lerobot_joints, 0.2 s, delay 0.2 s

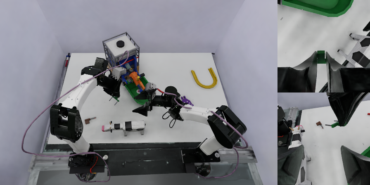R joints 40 90 40 46 -45 4, 238 49 192, 10 99 -6, 99 -10 -11, 76. L joints -16 95 81 -55 31 22, 315 146 167, 17 -58 -79, -71 -64 31, 15. Camera -169 60 981, 52 -3 -86, -3 -100 2
{"right_j1.pos": 39.5, "right_j2.pos": 90.3, "right_j3.pos": 39.7, "right_j4.pos": 46.0, "right_j5.pos": -45.0, "right_j6.pos": 4.4, "right_grip.pos": 82, "left_j1.pos": -15.8, "left_j2.pos": 94.8, "left_j3.pos": 81.4, "left_j4.pos": -55.2, "left_j5.pos": 31.2, "left_j6.pos": 21.7, "left_grip.pos": 17}

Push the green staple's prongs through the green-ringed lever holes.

{"right_j1.pos": 39.5, "right_j2.pos": 90.7, "right_j3.pos": 40.1, "right_j4.pos": 46.1, "right_j5.pos": -45.0, "right_j6.pos": 4.5, "right_grip.pos": 83, "left_j1.pos": -18.7, "left_j2.pos": 91.8, "left_j3.pos": 78.5, "left_j4.pos": -56.3, "left_j5.pos": 45.6, "left_j6.pos": 38.9, "left_grip.pos": 0}
